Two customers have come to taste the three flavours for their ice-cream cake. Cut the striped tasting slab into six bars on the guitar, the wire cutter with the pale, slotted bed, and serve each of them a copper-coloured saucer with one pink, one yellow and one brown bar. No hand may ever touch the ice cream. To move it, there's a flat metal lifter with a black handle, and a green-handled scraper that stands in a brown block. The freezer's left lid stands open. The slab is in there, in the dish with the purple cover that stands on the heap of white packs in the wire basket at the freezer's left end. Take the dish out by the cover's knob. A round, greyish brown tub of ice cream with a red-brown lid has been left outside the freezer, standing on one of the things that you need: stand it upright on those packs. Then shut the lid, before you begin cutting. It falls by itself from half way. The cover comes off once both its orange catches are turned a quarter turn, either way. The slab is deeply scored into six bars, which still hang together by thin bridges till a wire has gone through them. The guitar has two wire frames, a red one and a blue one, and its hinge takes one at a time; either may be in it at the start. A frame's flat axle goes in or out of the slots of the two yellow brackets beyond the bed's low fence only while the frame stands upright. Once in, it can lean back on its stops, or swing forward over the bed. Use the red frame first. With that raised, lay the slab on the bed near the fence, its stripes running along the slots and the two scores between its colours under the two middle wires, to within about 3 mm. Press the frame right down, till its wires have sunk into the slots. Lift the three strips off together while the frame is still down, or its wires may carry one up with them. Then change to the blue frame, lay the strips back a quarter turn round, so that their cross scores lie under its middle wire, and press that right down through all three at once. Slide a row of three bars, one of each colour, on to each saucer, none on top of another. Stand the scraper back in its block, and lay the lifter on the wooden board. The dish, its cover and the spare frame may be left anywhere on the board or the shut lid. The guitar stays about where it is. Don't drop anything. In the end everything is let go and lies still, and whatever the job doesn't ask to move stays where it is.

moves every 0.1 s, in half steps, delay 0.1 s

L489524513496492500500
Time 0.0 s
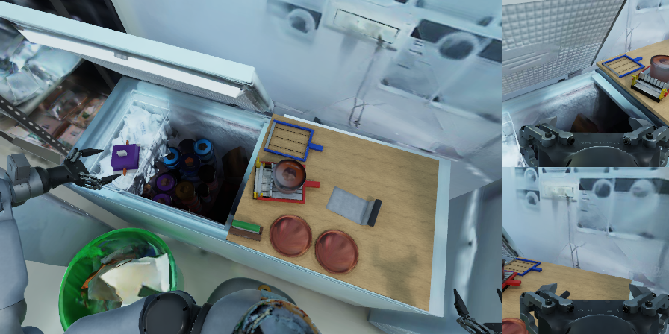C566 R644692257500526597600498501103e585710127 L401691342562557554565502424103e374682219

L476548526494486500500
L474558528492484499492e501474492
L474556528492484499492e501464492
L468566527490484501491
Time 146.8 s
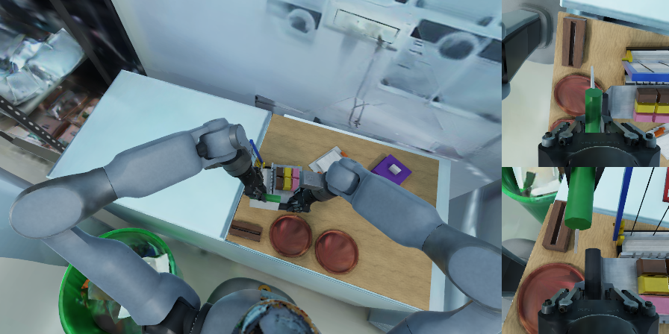C566 R534740319460592499508505600024e605624254 L516711320540590482514514598022e414622286

L530480570496496500490
L534490565496496500490e574478526
L536494565496496500490e580478523
L535508559496496500490
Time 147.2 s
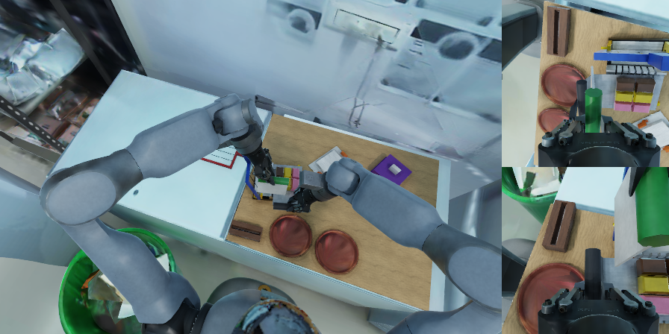C566 R534740319460592499508505600024e605624254 L523708332540590480511517598022e428617290

L539522555494496500490
L541532531494498500490e561508533
L537534515e552504522
L525534508498500500490
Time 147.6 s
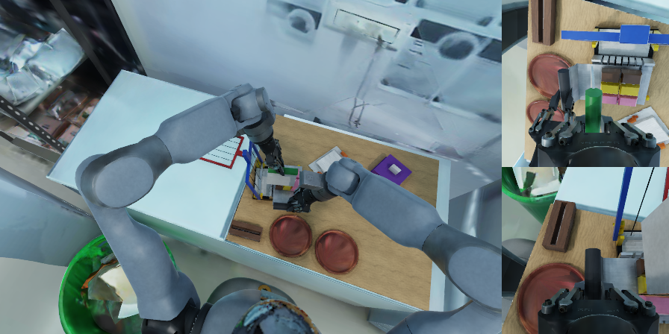C566 R534740319460592499508505600024e605624254 L532712341540589478510520598022e441617297

L512520503
L510516497
L514516495e520496500
L513520489e524496502
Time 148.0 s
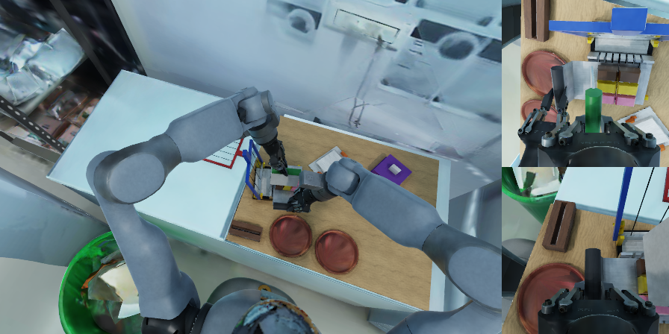C566 R534740319460592499508505600024e605624254 L535716341541589478509520597022e444618299

L505520492498500502490
L505514494
L505514494
L505514494
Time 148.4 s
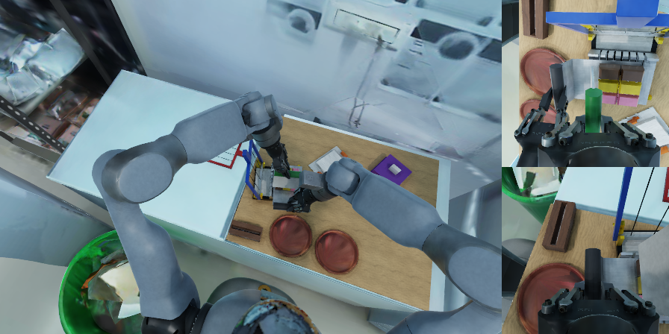C566 R534740319460592499508505600024e605624254 L537719341540589478509521597021e447618299

L505512492
L505512492
L505508492e514498501
L503506494e512498499
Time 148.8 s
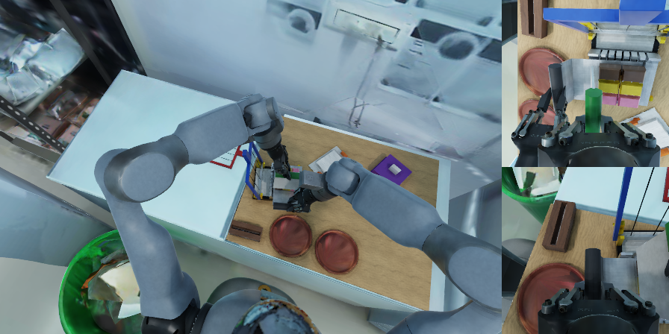C566 R534740319460592499508505600024e605624254 L538721340540589477509521597022e448618300

L498504496
hold
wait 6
R498506500496500500490 L500516502498500500490
R496512502494500500490 L500534502
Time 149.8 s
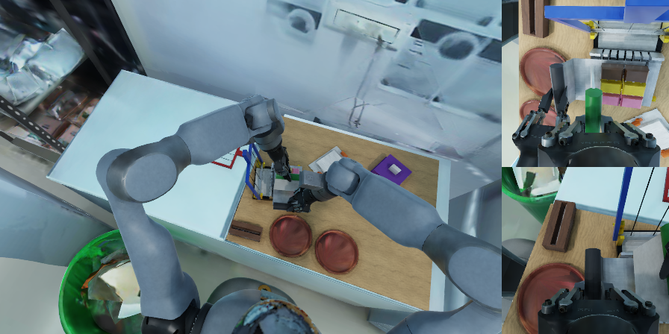C566 R534740319460592499508505600024e605624254 L538722339540589477509521597021e449618300

R498510500 L498540504
R500504498 L500534502
L500528504
Re512512501 L500528504
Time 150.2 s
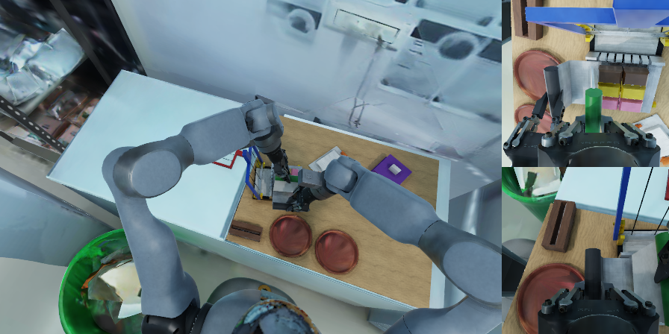C566 R534741319460592497508507599024e605625256 L538728340540588476509522597021e450621302

R499502482e519508490 L500516502
R495502464 L500506502
R494500452
R494500450
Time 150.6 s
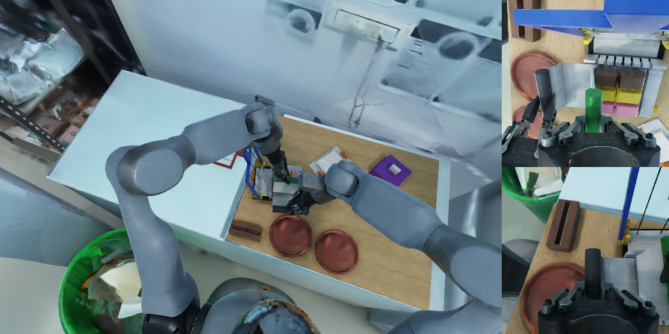C566 R533741315460592497508507599024e607626254 L538731340540588476509522597021e451622304

R496500452
R496500452
R496502452
R496502452
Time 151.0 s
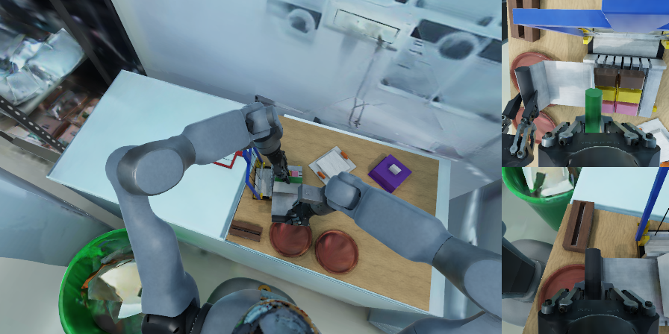C566 R532741307460591497508506599024e610624249 L538731341540588476509522597021e451622304

R498502452
R498502452
R498502450
R498502450
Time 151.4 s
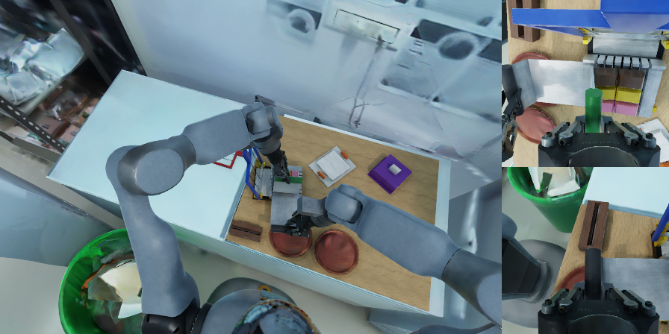C566 R531741298460591497508506599024e613622244 L538731341540588476509522597021e451622304

R497498444 L500502502
R497494436502500500490 L500504504
R495480444e500472450 L500504506
R496472454e490468455 L501502508
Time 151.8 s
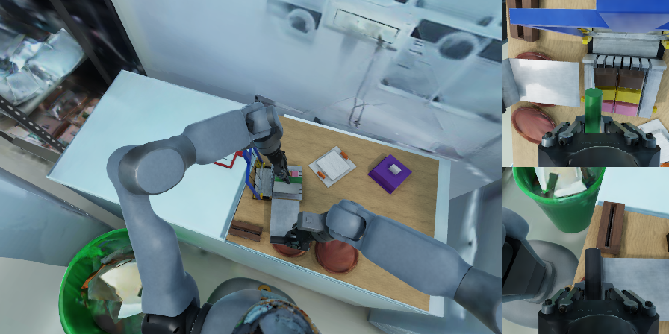C566 R531739288459591499508505600024e615620237 L538732341540588476509522597021e451622304

R500480476 L500502506e497510508
R503496488 Le495508506
R503502494
R502502496 L499492492
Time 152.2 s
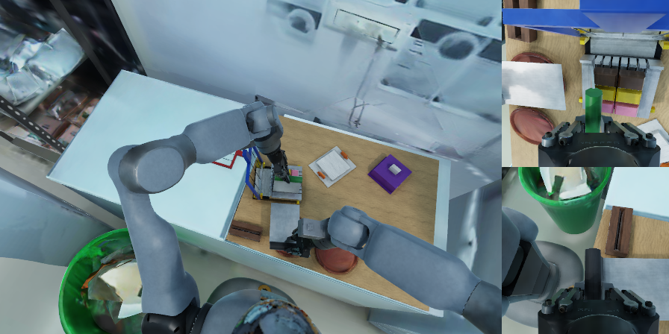C566 R530736284459591499508505600024e614617232 L538732342540588476509522597022e450623305

R502502496 L499488484
R502502496 L499480484
R502502496 L499478490
R502502496e490490499 L500478494
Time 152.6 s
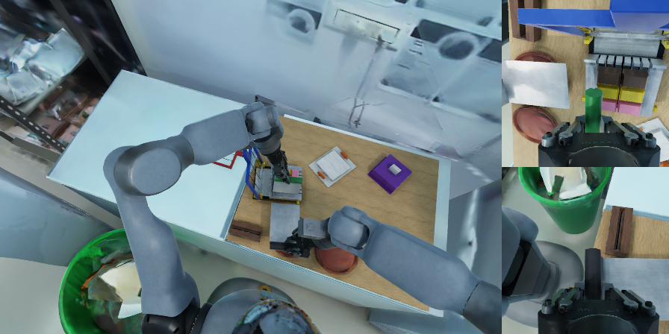C566 R530736284459591499508505600024e614617232 L538730340540589476509522597022e449622303

R502502496e488488499 L501482494
L502486496
L500488494
L500488496
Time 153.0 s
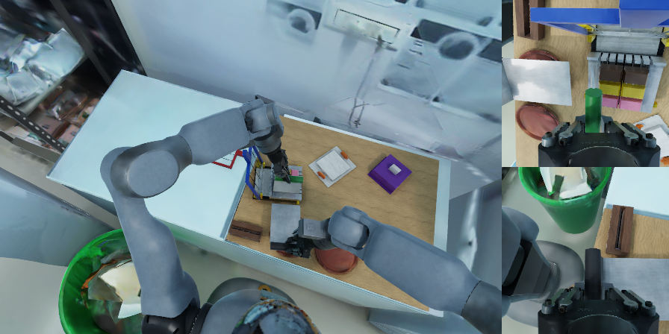C566 R530736284460591498508505600024e613615231 L538727340540589476509522597022e449621302

L500486496
L502488496
L502492496
L500494498
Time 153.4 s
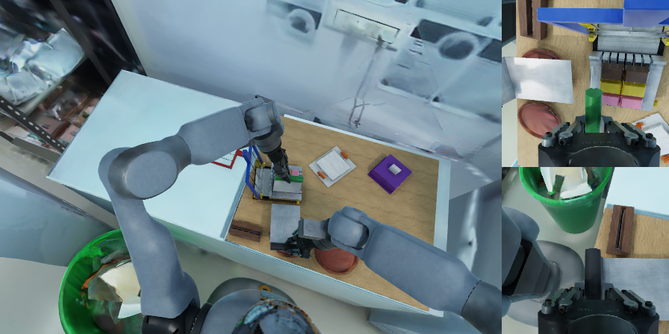C566 R530736284460591498508505600024e612615231 L538725339540589476509522597022e449620301

L500496498
hold
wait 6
L476498482504500504490
L453496466508500505490
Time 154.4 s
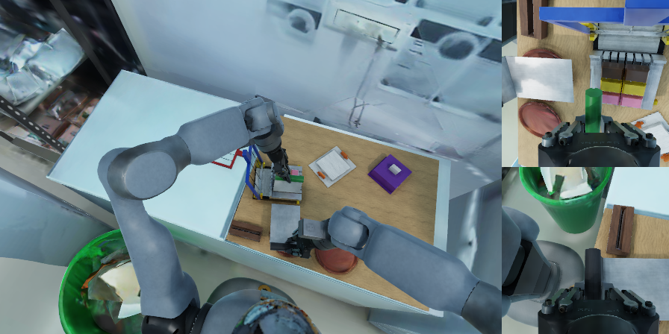C566 R530736284460591498508505600024e612615232 L537724338540589477509521597022e447619300

L444492455510500505490
L448494448508502505490
L451494444508504503490
L451496444510504501490e457470441
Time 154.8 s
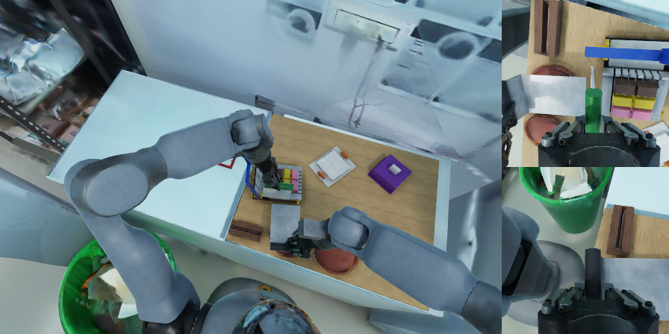C566 R530736284460591498508505600024e612615231 L527722330537591483509515599022e437613291

L447500446508504501490e457476439
L446502448508506501490
L442508455508506499490
L444512455506508500490
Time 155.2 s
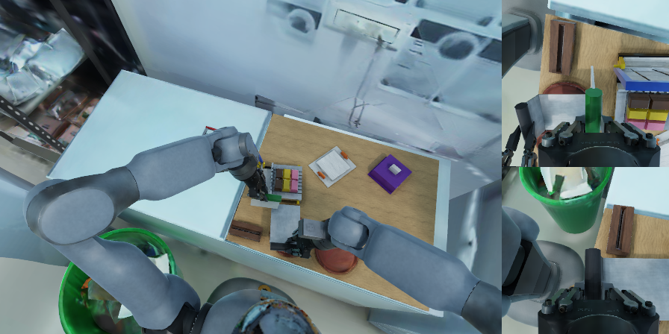C566 R530736284460591498508505600024e612615231 L516722320536592488512508599022e427610280

L444520456506508498490
L446522458506508496490
L468516473
L478518476502506498490
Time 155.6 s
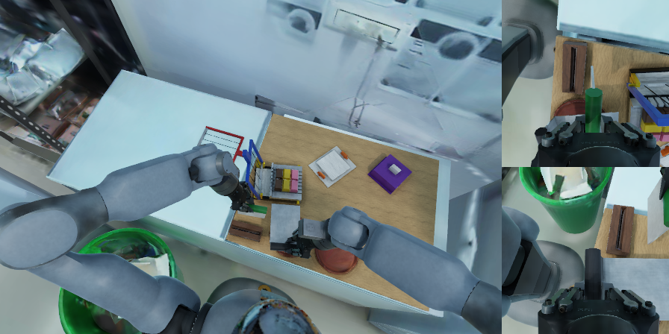C566 R530736284460591498508505600024e612615231 L505725312538592490517504598022e415612272

L476524478504506498490
L476526472502506498490
L487516483
L495514488502502498490
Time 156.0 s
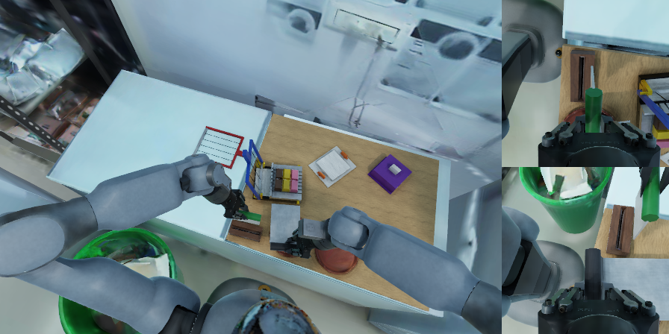C566 R530736284460591498508505600024e612615231 L501729308539592490521502598022e409615269

L497516488
L495518484500504498490
L495514488
L497512490502502498490
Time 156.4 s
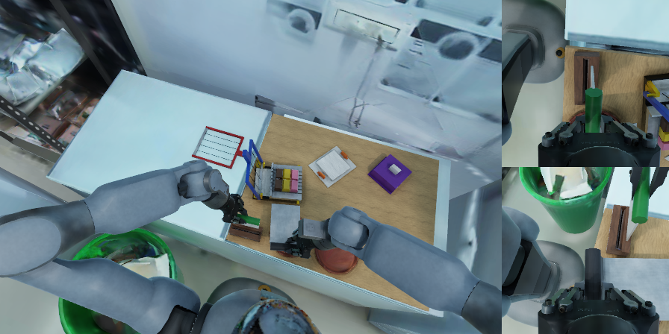C566 R530736284460591498508505600024e612615231 L500732305540591490523501597022e407616269

L497510492
L497510492
L498510494500502500490
L497510492
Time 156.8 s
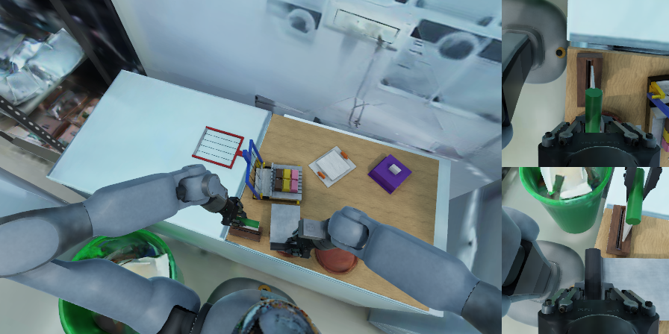C566 R530736284460591498508505600024e612615231 L500734304540591490524500597022e406617268

L500508494
L500504498
hold
hold
